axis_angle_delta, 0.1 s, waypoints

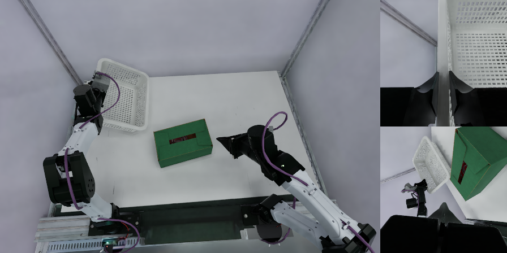R 250 -124 234, 72 41 -56, -56 -13 -82, 0. L 522 394 207, 95 15 -28, -1 -85 -53, 20. Camera -85 13 959, 48 -3 -88, -6 -100 0

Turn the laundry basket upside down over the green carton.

right position: -0.1 0.0 -0.1; rotation: -0.55 -0.73 -0.42 0.3; gripper: 0.1
left position: 0.5 -4.6 3.8; rotation: 0.99 -0.08 -0.09 12.0; gripper: 0.0
